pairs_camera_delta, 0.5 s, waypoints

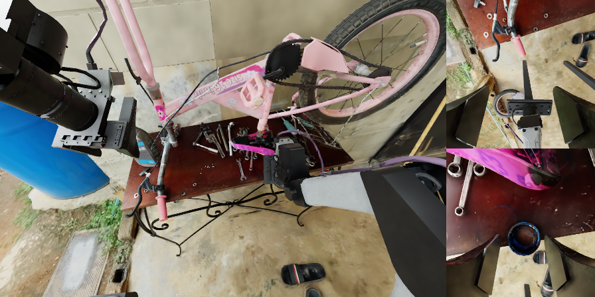R 198 94 638, 3 -16 99, 100 -7 -4, 59. L -229 4 360, 11 28 95, 99 3 -13, 87. Camera 558, -7 -69 -72

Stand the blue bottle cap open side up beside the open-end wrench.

R: position x=+1 y=+6 z=+9 rotation rx=+0.1 ry=-0.4 rz=+0.4 grip=-1
